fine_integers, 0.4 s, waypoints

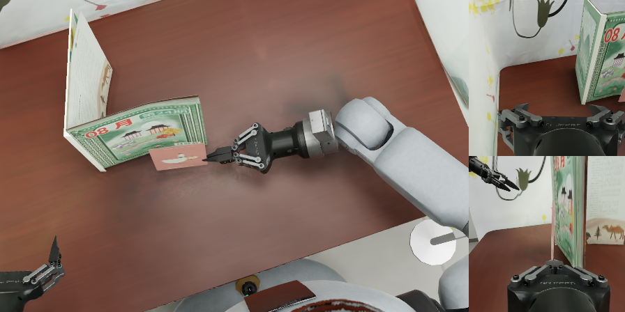R 363 17 59, 16 96 -23, 98 -18 -8, 1. L 304 341 183, 79 -21 -57, -27 -96 -2, 102. Camera 104 46 1256, 20 -7 -98, -31 -95 0
36270,1665,5922,-15540,-12056,-11437,99,30374,34137,18268,26684,-3864,13918,10180

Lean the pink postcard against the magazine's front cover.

36613,1580,5549,-15581,-11850,-11312,0,30374,34138,18268,26684,-3865,13918,10180
